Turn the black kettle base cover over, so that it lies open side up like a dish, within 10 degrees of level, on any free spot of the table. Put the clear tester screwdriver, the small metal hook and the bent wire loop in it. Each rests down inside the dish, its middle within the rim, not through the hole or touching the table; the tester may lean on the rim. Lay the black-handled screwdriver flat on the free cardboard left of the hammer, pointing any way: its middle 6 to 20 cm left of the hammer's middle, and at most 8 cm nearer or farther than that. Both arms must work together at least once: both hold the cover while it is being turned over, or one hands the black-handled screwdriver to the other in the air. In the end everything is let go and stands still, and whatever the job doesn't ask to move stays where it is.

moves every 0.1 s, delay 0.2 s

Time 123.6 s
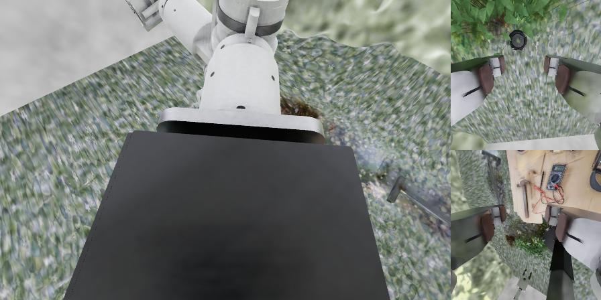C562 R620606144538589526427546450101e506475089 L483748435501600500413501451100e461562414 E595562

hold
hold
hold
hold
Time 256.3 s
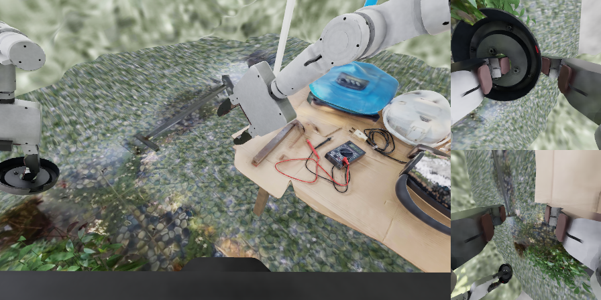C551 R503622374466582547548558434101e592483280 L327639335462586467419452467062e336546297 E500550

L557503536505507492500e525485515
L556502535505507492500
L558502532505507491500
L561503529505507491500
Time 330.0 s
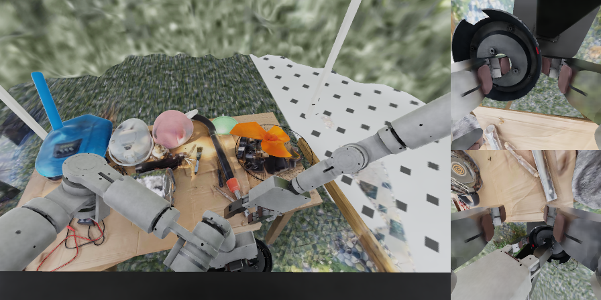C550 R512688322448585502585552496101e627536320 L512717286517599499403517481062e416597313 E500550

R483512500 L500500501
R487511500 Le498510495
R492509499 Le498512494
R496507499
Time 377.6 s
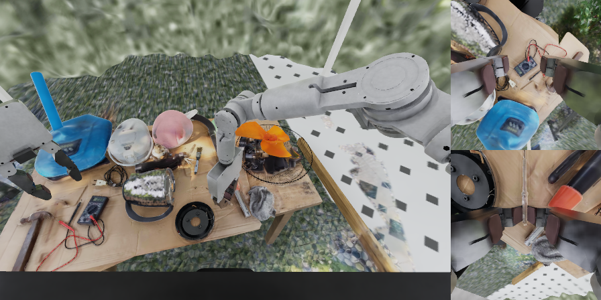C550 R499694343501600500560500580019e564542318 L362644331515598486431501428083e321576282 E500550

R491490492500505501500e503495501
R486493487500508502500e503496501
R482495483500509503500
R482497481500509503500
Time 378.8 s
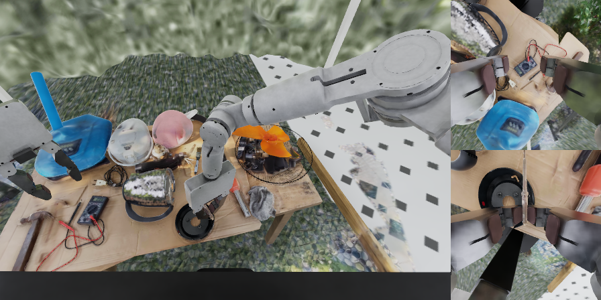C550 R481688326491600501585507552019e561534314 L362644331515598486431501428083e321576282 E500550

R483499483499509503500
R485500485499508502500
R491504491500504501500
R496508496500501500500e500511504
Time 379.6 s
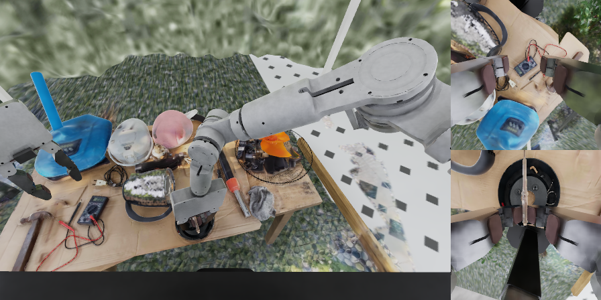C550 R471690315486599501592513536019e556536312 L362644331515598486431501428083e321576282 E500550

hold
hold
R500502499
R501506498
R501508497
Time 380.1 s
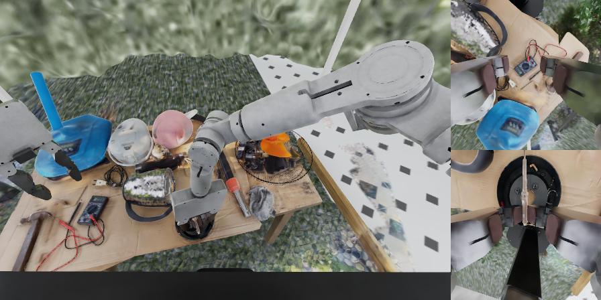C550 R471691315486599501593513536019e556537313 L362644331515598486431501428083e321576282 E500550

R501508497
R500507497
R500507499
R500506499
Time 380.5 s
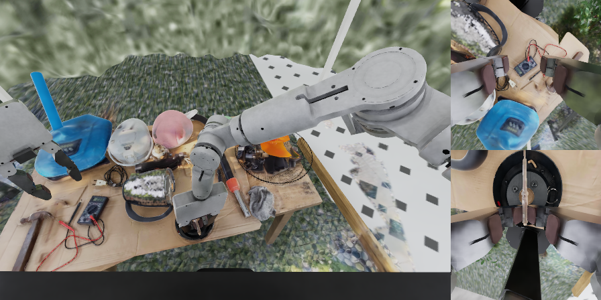C550 R472694315486599501593513536019e556539313 L362644331515598486431501428083e321576282 E500550

R500504499
R500502499500500501508e505507504
R500500500500500501508e506507505
R500499499500500500510
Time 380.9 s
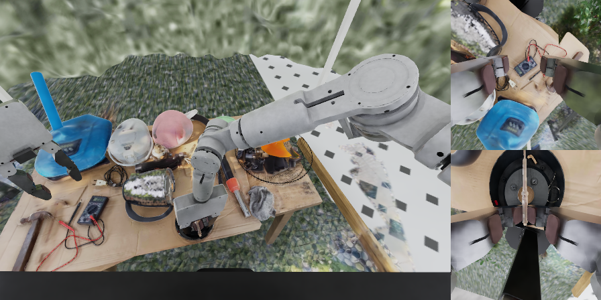C550 R471697315485599502592513536024e556542314 L362644331515598486431501428083e321576282 E500550

R500499499500500500507
R500498500
R500497500
R500491500e505502503
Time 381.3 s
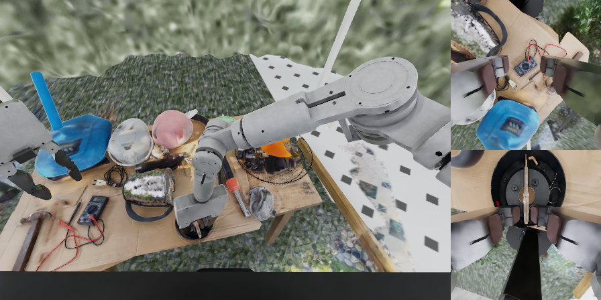C550 R471697314485599501593513536034e558543315 L362644331515598486431501428083e321576282 E500550

R500485500e507498503
R498480500
R500479500
R501480507500504500500
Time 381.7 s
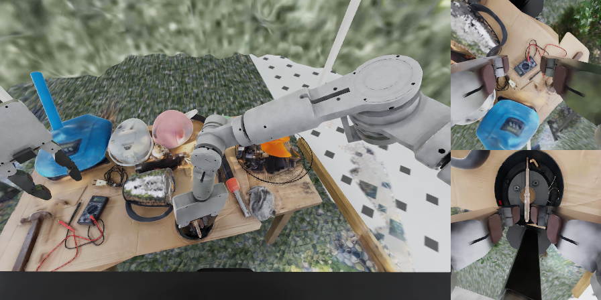C550 R471692314485599501592513536035e559542316 L362644331515598486431501428083e321576282 E500550

R502482512501508500500
R506487527502519500511
R510491539503528501511
R512492544504530502513
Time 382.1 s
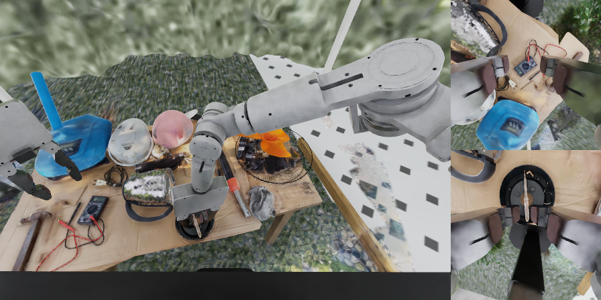C550 R472684318486599504597513520042e560535315 L362644331515598486431501428083e321576282 E500550

R512493545504531502509
R512493545504531503512
R511493545505530504510e501492497
R512493544505530505513e501494498
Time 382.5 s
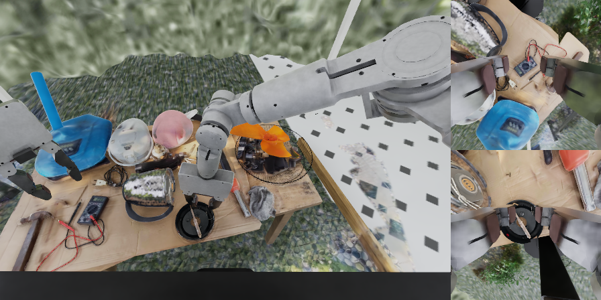C550 R477682336487598515596516478059e561530313 L362644331515598486431501428083e321576282 E500550

R511493543504530507509
R512493544504530508512
R512493545505530508509
R512493544505529508513
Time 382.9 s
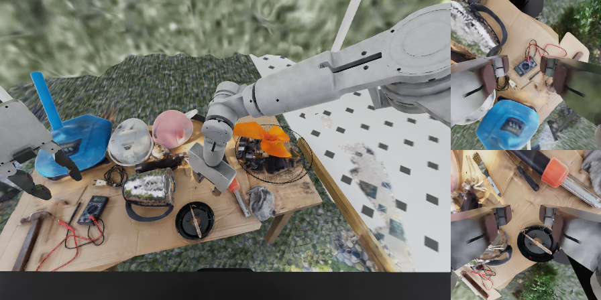C550 R481679355488596527574527438077e560527311 L362644331515598486431501428083e321576282 E500550

R511493544505529509510
R509497538504524509509
R508501531503519508506
R505508519502511504500
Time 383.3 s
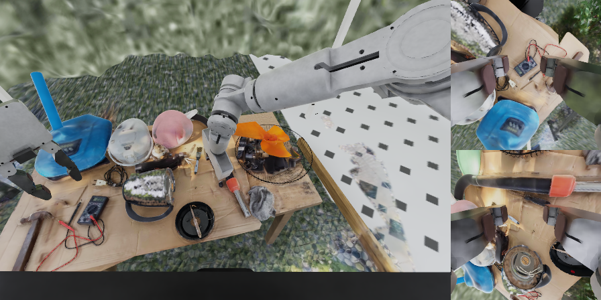C550 R486677374490592539535540415095e558525309 L362644331515598486431501428083e321576282 E500550

R501515509
R499515504e500516507
R499513502e502514507
R499507500
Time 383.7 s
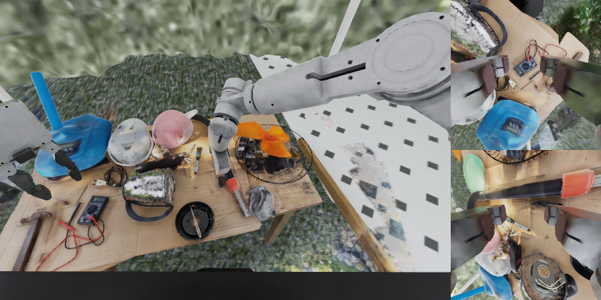C550 R487680382491590543521544413099e556529309 L362644331515598486431501428083e321576282 E500550

R500502499
hold
hold
R501505500
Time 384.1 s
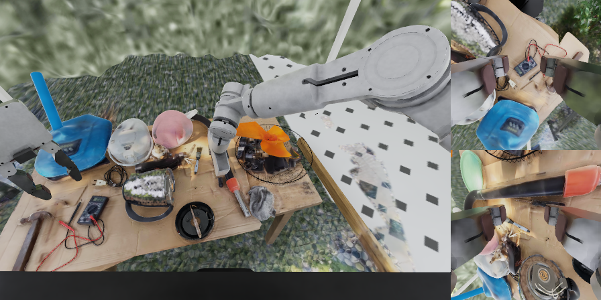C550 R487682383491590543521544413099e556532311 L362644331515598486431501428083e321576282 E500550

R502509500
R503514501
R504517502
R503514500
R502509500
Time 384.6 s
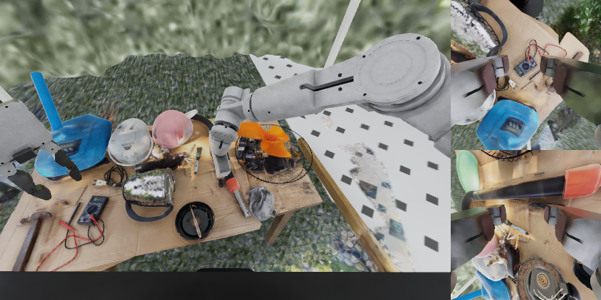C550 R488687383491590543521544412099e556535312 L362644331515598486431501428083e321576282 E500550

R501506500
R500505500
R499503499
hold
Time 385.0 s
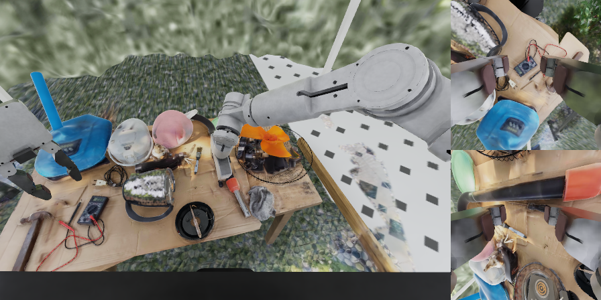C550 R489691384491590543520543412099e556537312 L362644331515598486431501428083e321576282 E500550

hold
hold
R500501500
hold
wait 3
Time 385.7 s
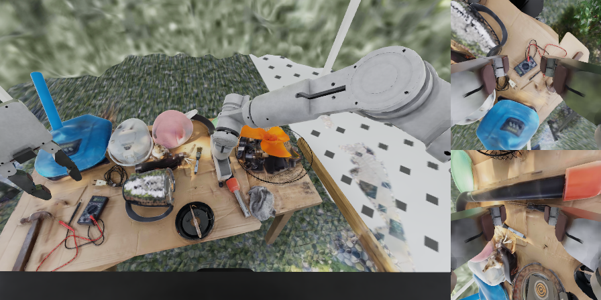C550 R488692383491590542520543412099e556538312 L362644331515598486431501428083e321576282 E500550

hold
R500501500
R500502500
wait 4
R501500496499499500500
R501500492499498500500
R500500490499497499500
R500500488498497499500
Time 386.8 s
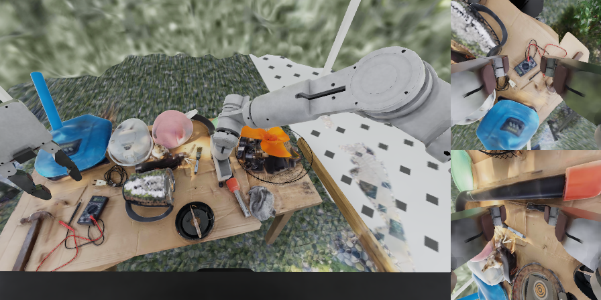C550 R488692383490590542522543413099e556538312 L362644331515598486431501428083e321576282 E500550

R500501487498497500500
R501501487499497500500
R501501487499497499500
R501501487498497499500
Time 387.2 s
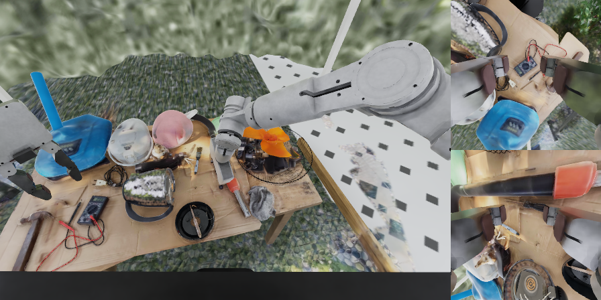C550 R488692377489591540526541413098e557536313 L362644331515598486431501428083e321576282 E500550

R500501487498497500500e507499504
R500501487499497500500
R500500487499497500500
R501500487498497499500
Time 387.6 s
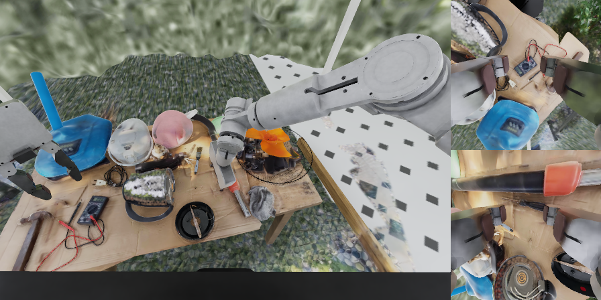C550 R488693371488592537531539413098e559535313 L362644331515598486431501428083e321576282 E500550

R501500488
R500501488499498500500
R501501487
R501500488499498500500
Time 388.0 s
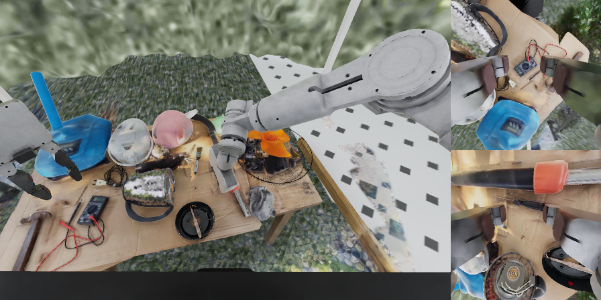C550 R489693366487593535534537414098e560533313 L362644331515598486431501428083e321576282 E500550

R501499493e505500503
R501501493
R500502491499499500500
R500501492
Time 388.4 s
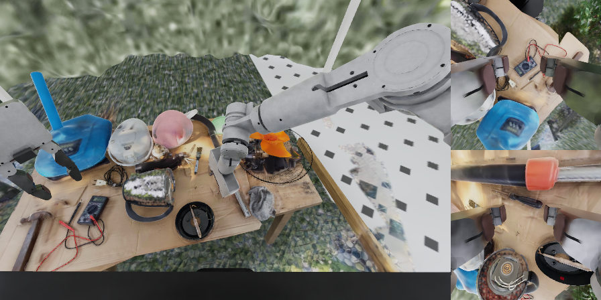C550 R489693361486593533536536414100e560532313 L362644331515598486431501428083e321576282 E500550

R501501493500498500500
R501501493
R501501494
R501502495499499499500
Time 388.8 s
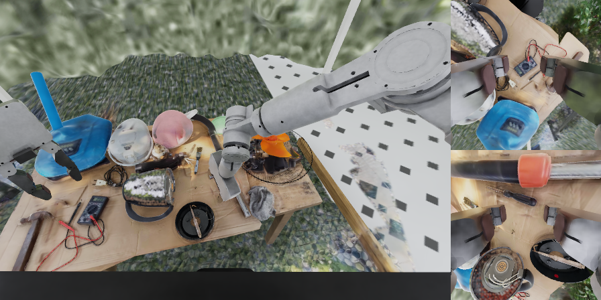C550 R489694358486594532538535414100e561532313 L362644331515598486431501428083e321576282 E500550

R500502497e503504503
R500501498
R501501495
R501501496
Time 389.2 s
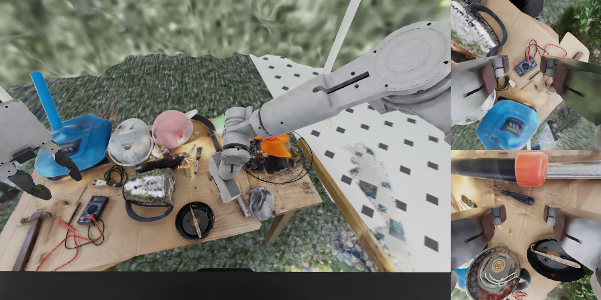C550 R489695356486594532539534415100e560532313 L362644331515598486431501428083e321576282 E500550

R500501497
R500501497500499500500
R500502497
R501502498
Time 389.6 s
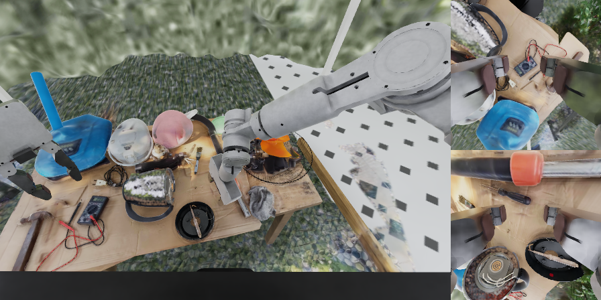C550 R489696354486594531539534415100e560532313 L362644331515598486431501428083e321576282 E500550

R501502498
R500502498e504504503
R500501498e504504504
R499502497499499500500
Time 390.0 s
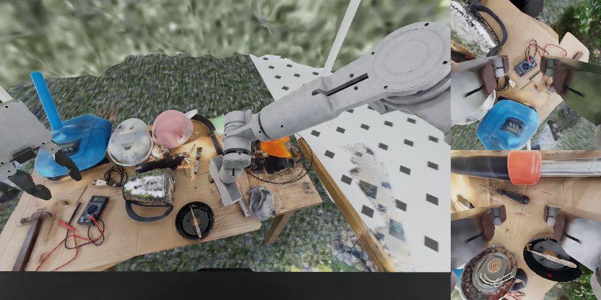C550 R490696354486594531540534415100e560532313 L362644331515598486431501428083e321576282 E500550

R501501498
R501501497
R500501498
R500502497
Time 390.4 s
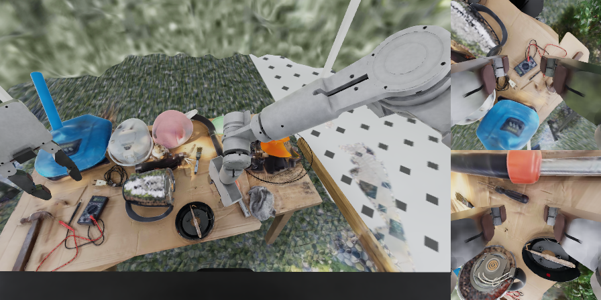C550 R490697353486594531541534415100e561533314 L362644331515598486431501428083e321576282 E500550

R501502498
R501502498
R500502498500499500500
hold
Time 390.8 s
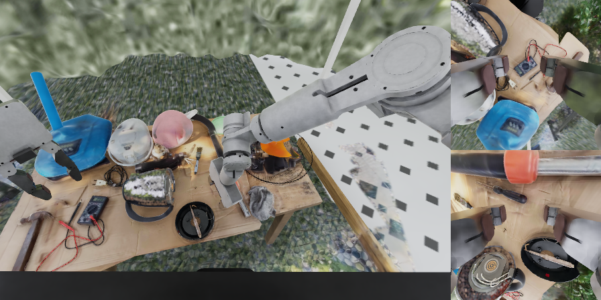C550 R490697352486594531540534415100e561533314 L362644331515598486431501428083e321576282 E500550

hold
R500501500
hold
hold
hold
R500499500
R501498500
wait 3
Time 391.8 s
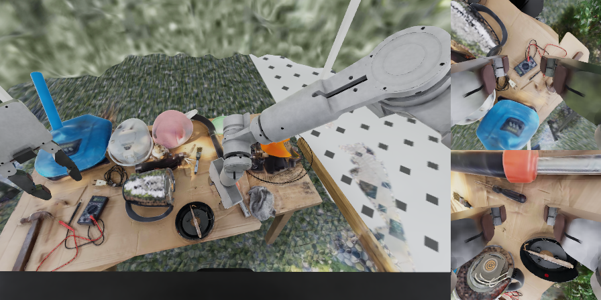C550 R490698352486594531541534415100e561533314 L362644331515598486431501428083e321576282 E500550

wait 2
R500494500 L499499500
R500488500 L500499500
R499477501 L500497500
R500469501 L500496500
R501466501 L500495500
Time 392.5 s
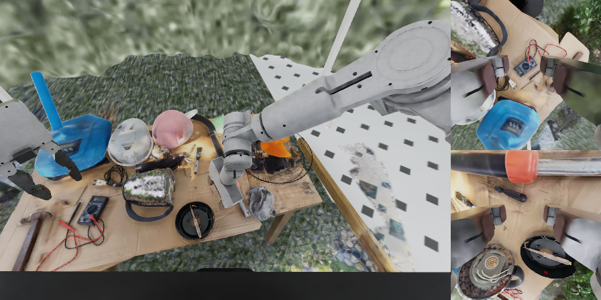C550 R490694351486594530542534416100e562530313 L362644331515598486431501428083e321576282 E500550

R502466501 L500494500
R516469503499497498500 L500493500
R530473504498495496500 L500492500
R544478506498494495500 L500490501
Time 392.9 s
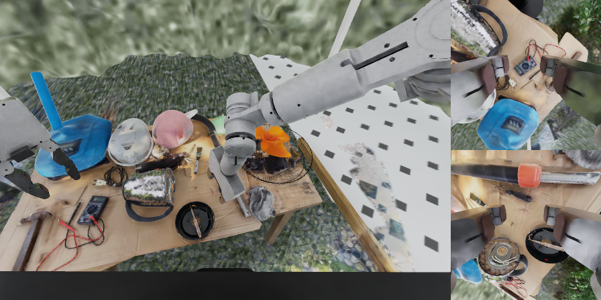C550 R491680351486594530543533416100e568522313 L362642331515598486431501428083e321575282 E500550

R554481507497492494500 L500489501
R557481507497492493500 L500488500
R556481507497492494500e544486499 L500487500
R556482507496491494500 L500486501
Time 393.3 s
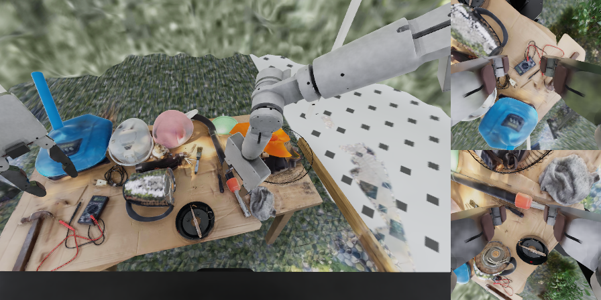C550 R515671353493597524557524422100e588515315 L362637331515598486431501428083e322573284 E500550

R557481508496491494500 L500485501
R556482507496492495500 L500484501
R556482506496492495500e538490491 L501484501
R557482506496492494500e534490489 L501484501e500486503
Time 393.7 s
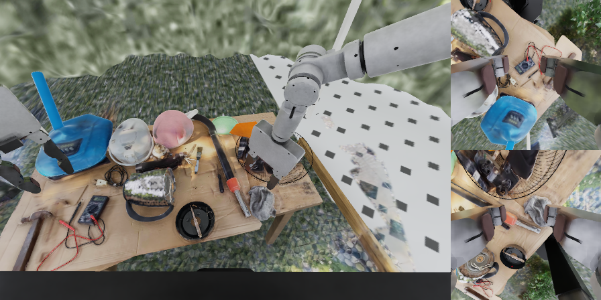C550 R537664355498598518569514429100e604512314 L361632331515598486431500428083e323571285 E500550

R557481507496492494500 L500484501e500485502
R556482507495491495500 L499485501
R556482507495491496500 L500487500
R556482506495492496500e527494487 L500488500
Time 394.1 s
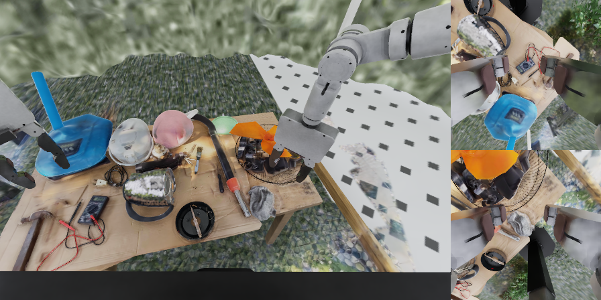C550 R564656357506599510581501442101e621509310 L362624332516598486431501428083e323566287 E500550

R556482506495492495500e521493487 L500488501
R557482507495491495500 L500490501
R557483506495491496500 L500491500
R556483506495492496500 L500492500
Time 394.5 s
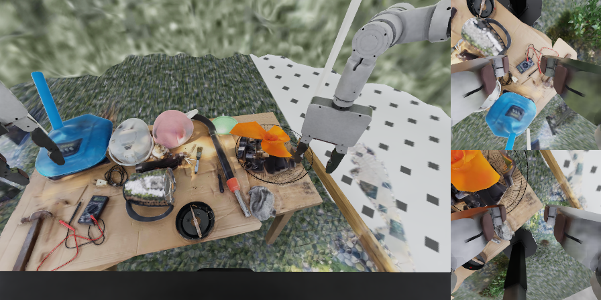C550 R589648360512599503589490455101e632508306 L362620332516598486431501428083e324563288 E500550

R556482506495492496500 L500493501
R552483506495492497500 L500495500
R548485505495493497500e505497495 L500496500
R533490504496495498500e500496497 L500497500
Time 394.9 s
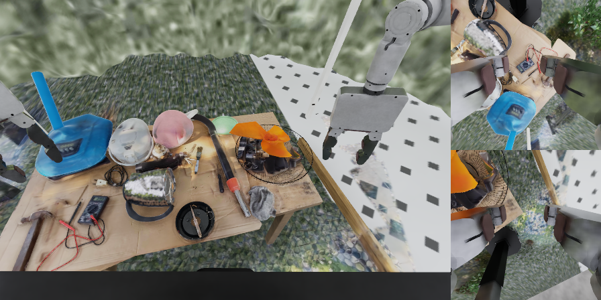C550 R612640362518598497593482469101e639509303 L362617332516598486431501428083e325562289 E500550

R521493503498497498500 L500498500
R509497501
R502500500
hold
